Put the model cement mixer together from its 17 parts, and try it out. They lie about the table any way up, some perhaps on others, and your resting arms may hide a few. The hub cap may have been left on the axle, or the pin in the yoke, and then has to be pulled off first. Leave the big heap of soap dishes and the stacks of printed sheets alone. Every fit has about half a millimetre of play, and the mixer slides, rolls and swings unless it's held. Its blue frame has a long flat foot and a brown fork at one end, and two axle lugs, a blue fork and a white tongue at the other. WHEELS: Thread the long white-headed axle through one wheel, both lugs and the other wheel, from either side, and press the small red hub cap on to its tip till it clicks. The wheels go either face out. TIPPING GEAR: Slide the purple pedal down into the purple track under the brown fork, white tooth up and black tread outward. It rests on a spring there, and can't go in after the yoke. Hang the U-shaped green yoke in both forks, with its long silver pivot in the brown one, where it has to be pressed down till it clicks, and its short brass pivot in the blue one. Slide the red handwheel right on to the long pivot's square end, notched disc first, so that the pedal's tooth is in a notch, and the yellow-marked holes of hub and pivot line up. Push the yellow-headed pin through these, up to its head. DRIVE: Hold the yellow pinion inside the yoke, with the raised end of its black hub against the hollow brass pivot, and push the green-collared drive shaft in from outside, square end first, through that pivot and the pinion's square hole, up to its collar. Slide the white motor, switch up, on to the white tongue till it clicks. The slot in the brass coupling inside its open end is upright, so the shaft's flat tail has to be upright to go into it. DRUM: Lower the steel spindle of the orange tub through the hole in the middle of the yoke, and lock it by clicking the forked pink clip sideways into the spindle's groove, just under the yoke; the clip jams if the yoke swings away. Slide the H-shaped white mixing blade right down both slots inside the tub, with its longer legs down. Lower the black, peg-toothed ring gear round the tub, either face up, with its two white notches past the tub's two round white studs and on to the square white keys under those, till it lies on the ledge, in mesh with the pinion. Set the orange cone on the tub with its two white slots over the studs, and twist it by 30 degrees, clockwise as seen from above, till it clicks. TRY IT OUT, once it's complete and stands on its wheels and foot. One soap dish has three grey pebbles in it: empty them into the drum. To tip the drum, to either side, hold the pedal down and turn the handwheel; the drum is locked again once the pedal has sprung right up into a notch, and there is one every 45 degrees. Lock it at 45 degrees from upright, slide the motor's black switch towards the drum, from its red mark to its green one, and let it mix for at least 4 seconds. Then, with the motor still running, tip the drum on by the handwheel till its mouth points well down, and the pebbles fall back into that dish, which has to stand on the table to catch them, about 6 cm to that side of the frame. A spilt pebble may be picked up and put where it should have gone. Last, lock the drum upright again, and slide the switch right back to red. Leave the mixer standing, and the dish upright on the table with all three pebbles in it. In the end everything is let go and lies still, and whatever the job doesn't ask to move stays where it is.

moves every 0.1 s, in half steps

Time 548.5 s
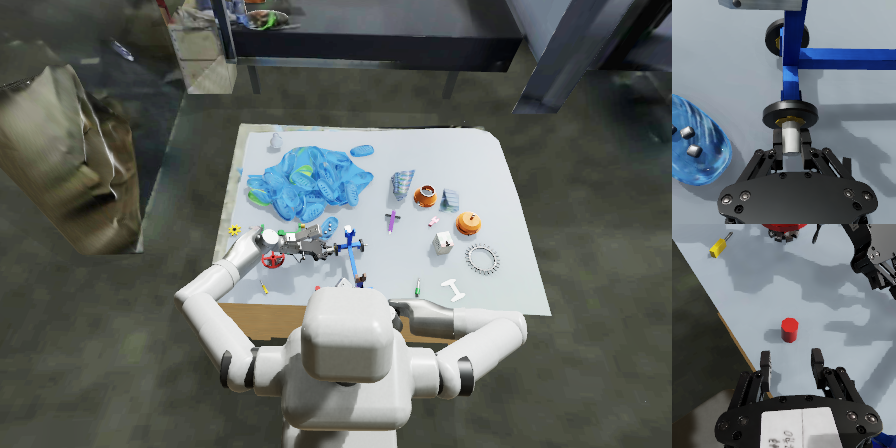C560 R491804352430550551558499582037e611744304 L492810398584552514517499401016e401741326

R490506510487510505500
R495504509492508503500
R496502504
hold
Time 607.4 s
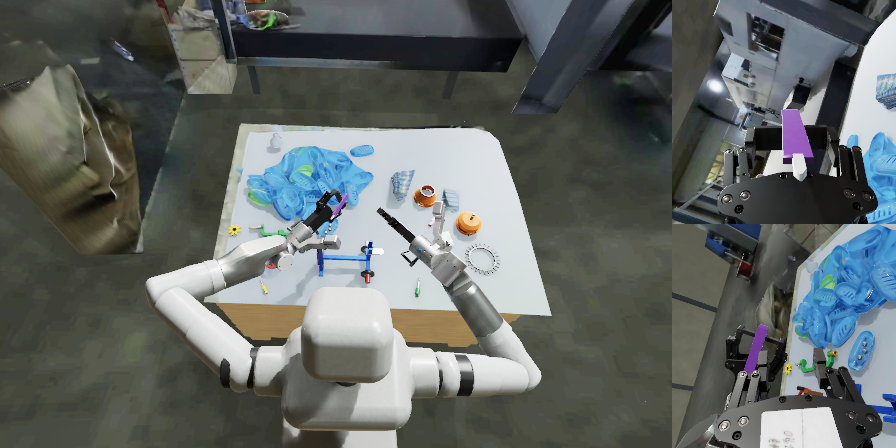C560 R535734391444518581551584517040e615752277 L499738408571486569534592483063e389721323

R555528486 L476514488483498509490
R570538487 L470516488480498509490e472490465
R549530491 L481510491487500507490
R549530491 L479506491487498507490
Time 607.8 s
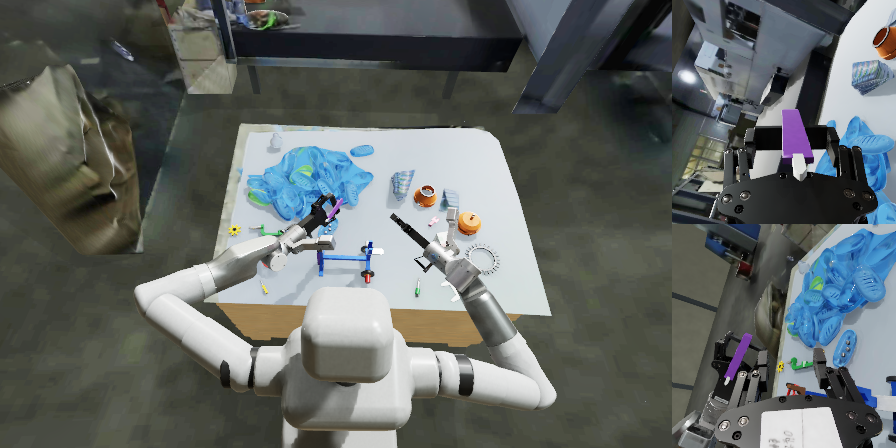C560 R545739388443518580551584517040e618748267 L495742406571499570529592473063e384718317

R556530490 L476514488482498510490
R572538491 L470512488482498510490
R548528493 L479504494489498506490
R549528494 L480506492489498506490
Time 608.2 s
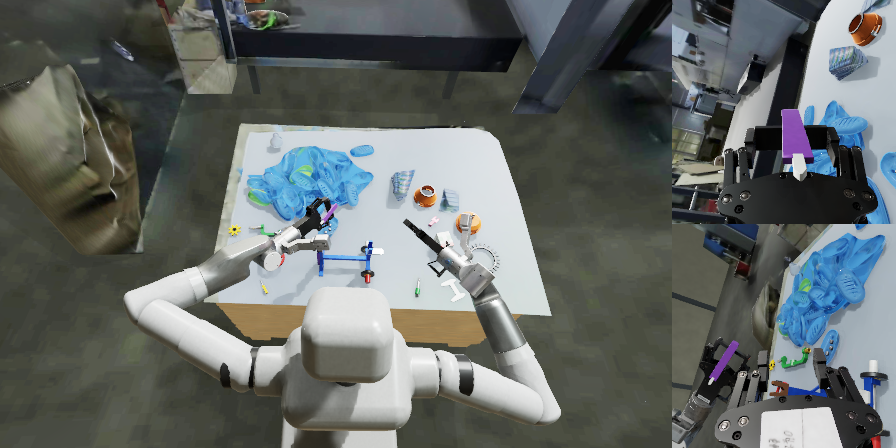C560 R556744386443518580551584517040e617747259 L491745404570512570523590462063e381716313

R556530490 L476514488483498509490
R573538492 L470514488479498511490
R549528494 L480506492487498507490
R548528496 L481504493490498507490
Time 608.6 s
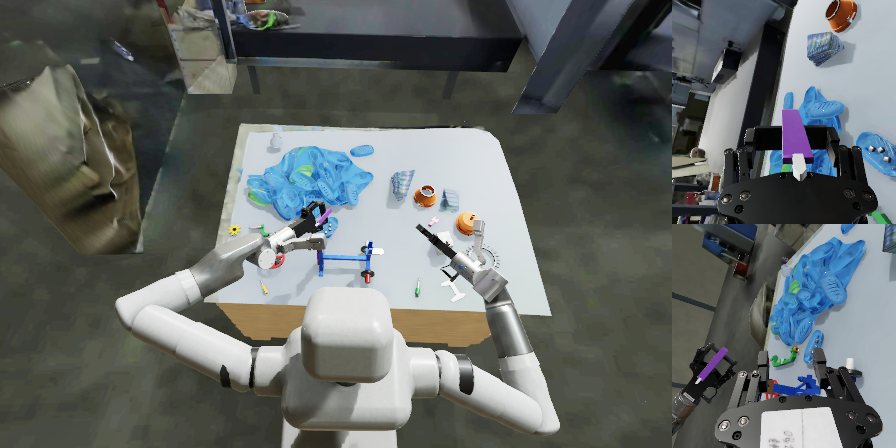C560 R566749385443518580551584517040e615748254 L486748401568525569518586452063e379713309

R555530491 L477516489483500509490
R572538494 L471516490480498509490
R548526496 L480506495487498507490
R548526496 L480510492486498509490
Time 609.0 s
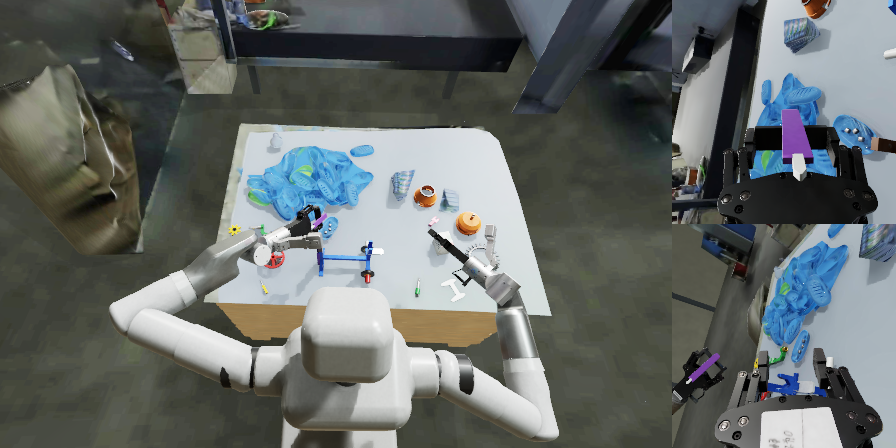C560 R577754384443518580551584517040e614748252 L482752399566538565513580441063e378712306

R555530494 L473520488478498512490
R554530496 L474516492482498510490
R525514499 L473516494481498512490
R506504500 L468528487472498515490
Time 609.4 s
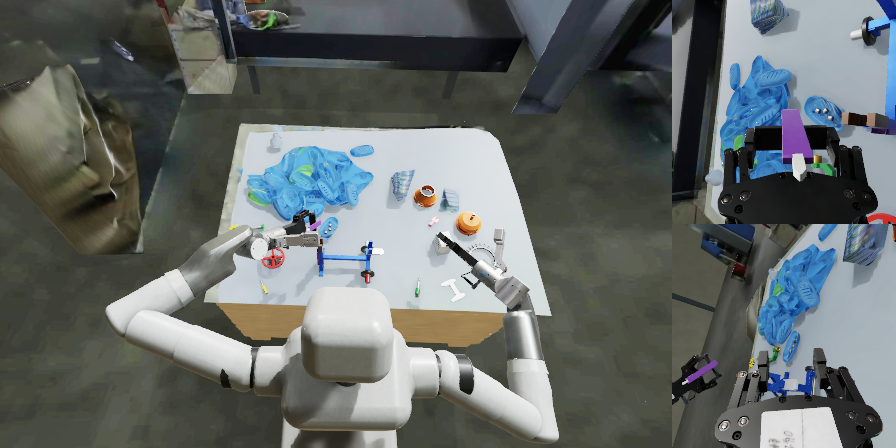C560 R584758383444519581551584516040e614748251 L477758396561554558507569428063e378710306

L467528488469498518490
L471530490469498518490
L479530491471498516490e512502528
L481534491469498518490e515502534
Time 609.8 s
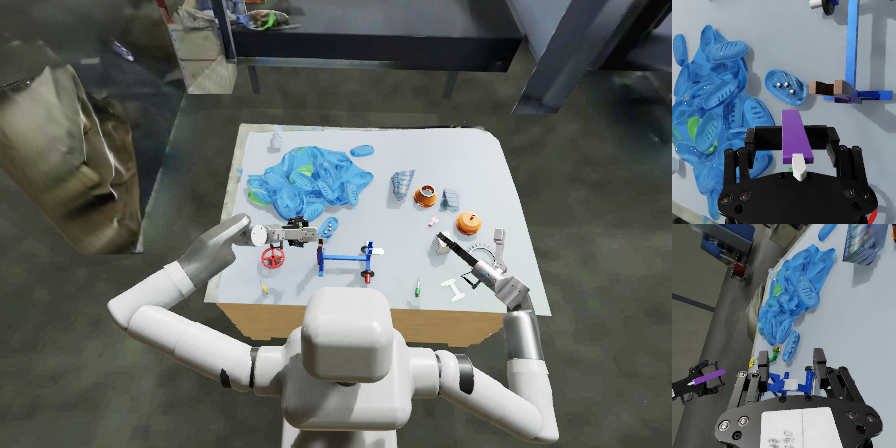C560 R584758383444519581551584516040e614748251 L471765393552574544500551414063e379709309

L487538490468498516490
L491538492468498516490
L496540493469498518490
L500542494469498518490
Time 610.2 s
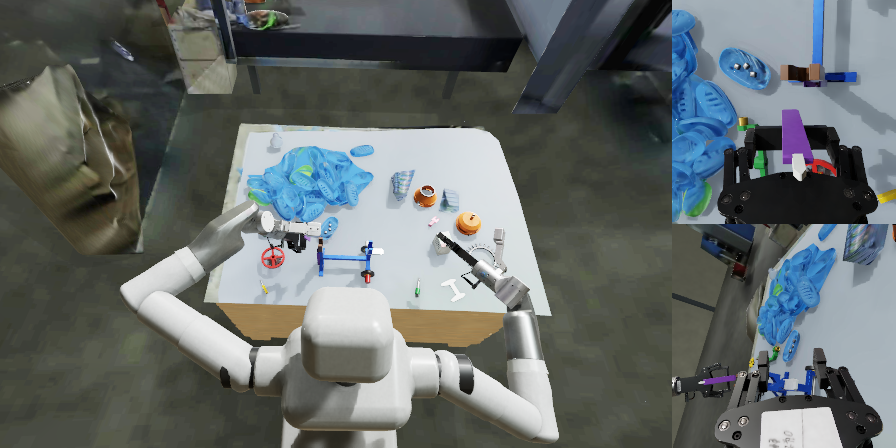C560 R584758383444519581551584516040e614748251 L469774390541588525496529404063e385707318

L505542494469498518490
L508536497474498514490
L510528498479498511490
L508524500485498510490
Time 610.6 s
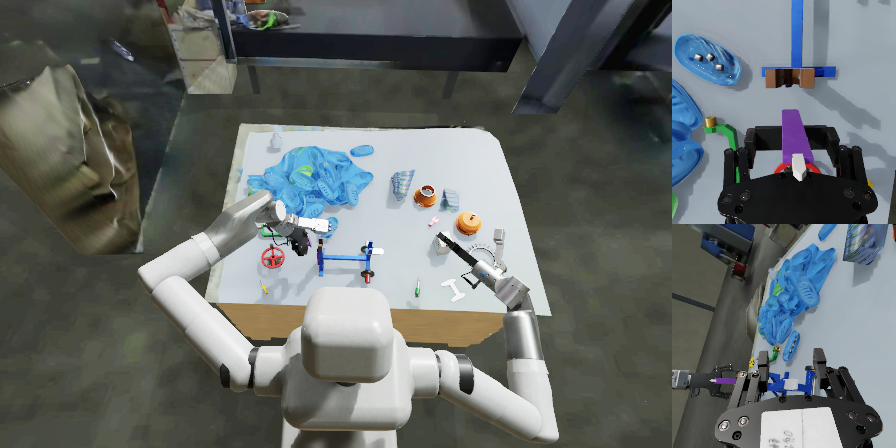C560 R584758383444519581551584516040e614748251 L470780389532594510496512401063e392706328

L510520498487500507490
L508514500490500505490
L506514500490500505490
L507514498490500505490
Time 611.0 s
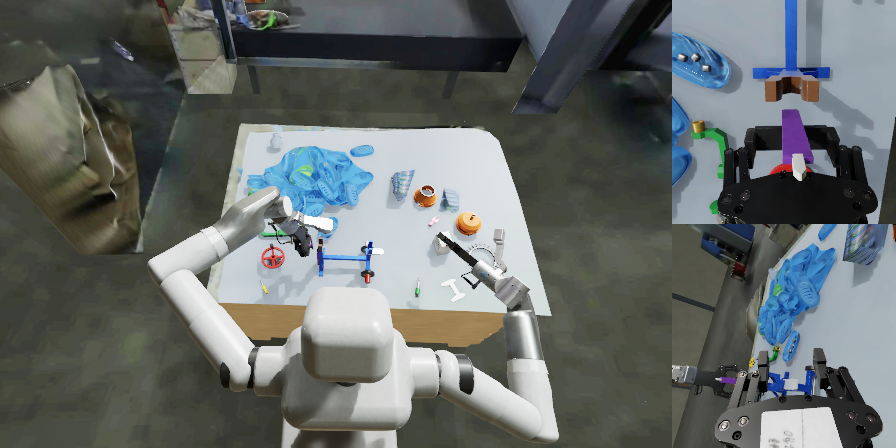C560 R584758383444519581551584516040e614748251 L471783389529596503495504400063e397706332

L507516498492500506490
L507516498492498506490
L504510498494500503490
L501504499
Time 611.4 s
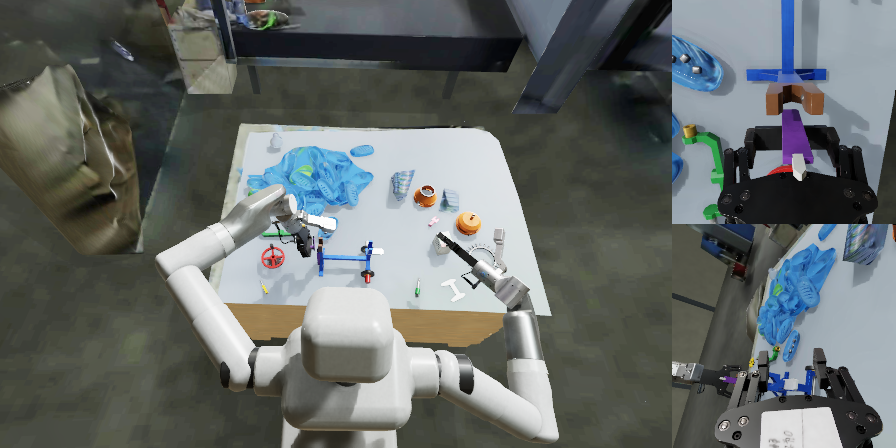C560 R584758383444519581551584516040e614748251 L473785389526596499496500400063e400706335

hold
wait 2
L511506497
L523510497
L520512499
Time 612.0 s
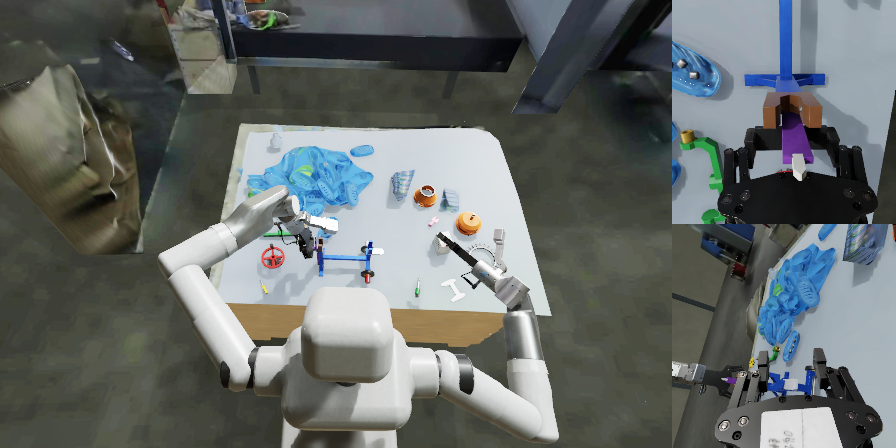C560 R584758383444519581551584516040e614748251 L475786388526597498495500400063e401706336

L507512501
L501512501
L501512501
L501514501
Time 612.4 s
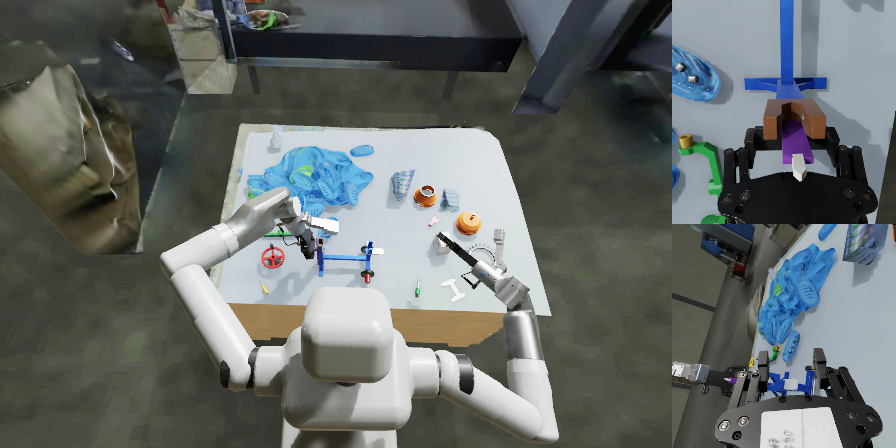C560 R584758383444519581551584516040e614748251 L475788388526596499495500400063e402707336

L500516500e504496504
L501516499e504494504
L497520497
L497526497
